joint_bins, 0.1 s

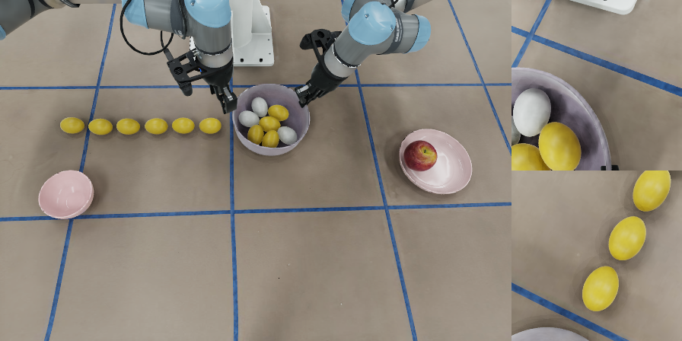R joints 23 -48 101 -101 109 137, 331 -33 105, -6 2 -100, -89 -45 5, 65. L joints -28 -105 -108 -113 -119 81, 313 193 69, -11 -26 -96, -40 89 -19, 6. Camera 851 -3 802, -42 6 -91, 5 100 5

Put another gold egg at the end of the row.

127 135 118 137 130 131 189 128 128 128 128 128 128 0
